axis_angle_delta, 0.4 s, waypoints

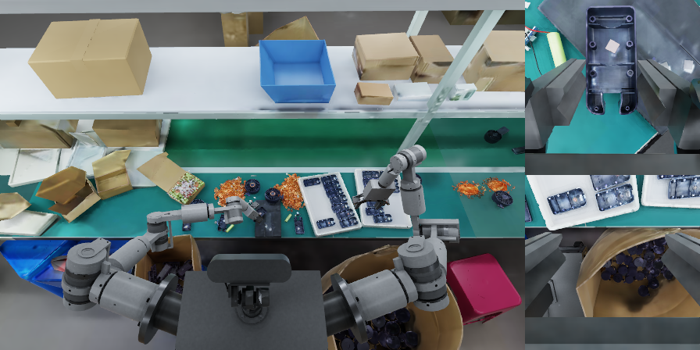R 407 -469 296, 2 2 -100, -2 -100 -2, 74. L 481 13 66, 25 -25 -94, -72 -70 0, 43. Camera -162 -30 1439, 54 1 -84, 0 -100 -1

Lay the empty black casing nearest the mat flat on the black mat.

right position: 0.1 -0.2 0.1
left position: 0.7 -1.7 -1.2; rotation: -0.17 0.02 -0.99 15.4; gripper: 3.7
